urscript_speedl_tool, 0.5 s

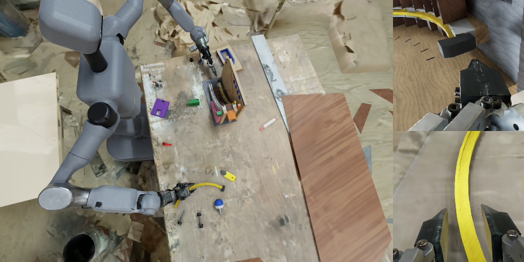R -8 1067 -46, 68 70 21, 31 -1 -95, 31. L 140 1035 676, 43 33 -84, 8 91 40, 0. Camera 1088, 1 96 26, 100 -1 0

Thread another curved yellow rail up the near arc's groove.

speedl(in_tool([-0.001, -0.001, 0.025, 0.00, 0.00, 0.00]), a=5) # right
rq_move(165) # right
speedl(in_tool([0.000, 0.000, 0.000, 0.00, 0.00, 0.00]), a=5) # left
rq_move(255) # left
